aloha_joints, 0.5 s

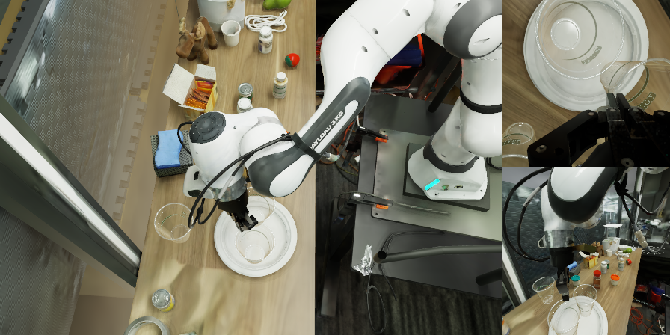R joints -9 26 42 -109 -3 124 -21, 494 338 142, -20 16 -97, -77 58 26, 2. Camera 406 638 1105, 9 -42 -90, -98 -22 0
[-0.151, 0.454, 0.729, -1.906, -0.059, 2.156, -0.359, 0.02]

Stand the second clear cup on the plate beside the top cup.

[-0.123, 0.497, 0.706, -1.895, -0.105, 2.180, -0.342, 0.02]
